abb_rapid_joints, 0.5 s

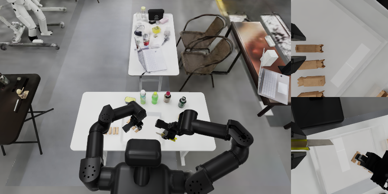R joints -111 -60 114 -137 -88 57 2, 321 -138 248, 12 32 -94, 97 -25 3, 23. L joints -80 11 -108 -63 -75 -66 -15, 444 62 64, 0 -1 -100, 74 67 0, 29. Camera -91 -18 1378, 54 2 -84, 4 -100 0
T_ROB_R: MoveAbsJ [-111.2,-60.4,114.3,-136.7,-87.8,57.4,1.7], vmax, fine, tool0;
T_ROB_R: g_MoveTo 22.9;
T_ROB_L: MoveAbsJ [-79.8,10.6,-107.8,-62.6,-75.1,-66.1,-14.8], vmax, fine, tool0;
T_ROB_L: g_MoveTo 29.5;

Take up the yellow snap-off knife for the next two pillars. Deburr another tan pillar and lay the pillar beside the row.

T_ROB_R: g_MoveTo 0.0;
T_ROB_L: MoveAbsJ [-79.1,9.8,-108.3,-61.4,-76.1,-65.5,-13.9], vmax, fine, tool0;
